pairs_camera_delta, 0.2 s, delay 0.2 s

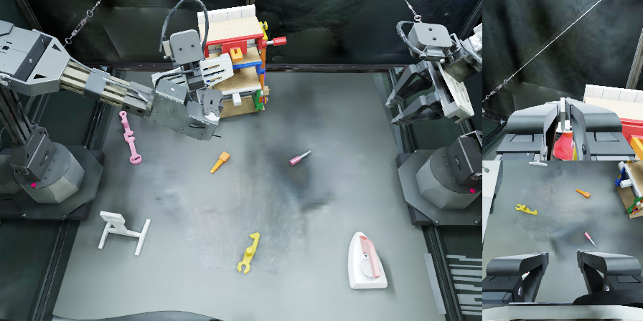R 271 -86 640, -59 43 68, 2 -84 55, 31. L -116 -234 743, -26 -81 53, 96 -28 5, 4. Camera 810, -1 -54 -84

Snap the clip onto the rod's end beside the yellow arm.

R: rotation rx=+0.0 ry=+0.0 rz=+0.1 grip=+1 | L: position x=+11 y=-12 z=+27 rotation rx=+9.2 ry=-4.7 rz=+6.6 grip=-4
